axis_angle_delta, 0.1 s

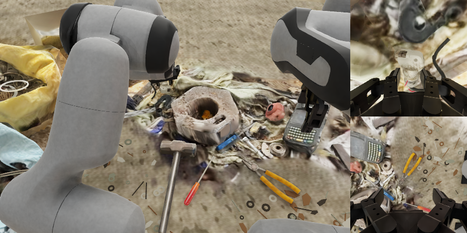R 337 -211 314, 2 -1 -100, -100 0 -2, 85. L 709 207 22, 30 0 -95, -33 94 -10, 36. Camera -196 -8 850, 66 12 -74, 18 -98 0

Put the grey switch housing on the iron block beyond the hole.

right position: 0.0 0.0 0.0
left position: -0.4 0.1 0.0; rotation: 0.16 0.90 0.41 0.6; gripper: 3.6
